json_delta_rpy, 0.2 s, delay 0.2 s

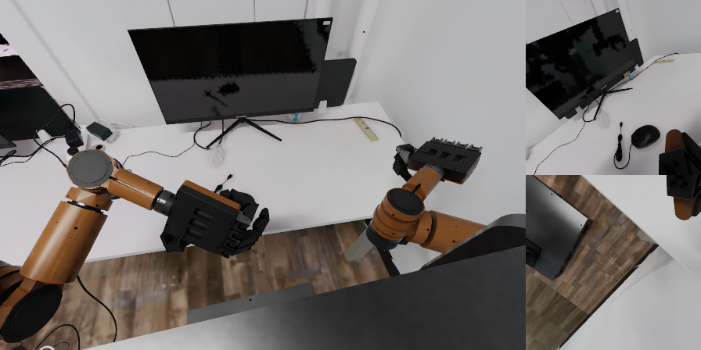R 422 -587 193, -12 -5 -99, 8 100 -6, 61, tips -95 -71 152, -111 -134 154, -87 -152 152, -37 -90 43, -19 -109 34. L 391 -1 266, 72 -32 -61, -24 -95 20, 86, tips -93 65 156, -128 156 153, -103 175 151, -37 91 42, -18 109 35. Base. Head -12 55. Camera 96 -13 830, 57 -12 -82, -21 -98 0

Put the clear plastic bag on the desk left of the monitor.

{"right": {"grip": 0.40}, "left": {"grip": 0.56}, "base": {"forward": 9.7, "left": 1.7, "turn_left": 0.1}}
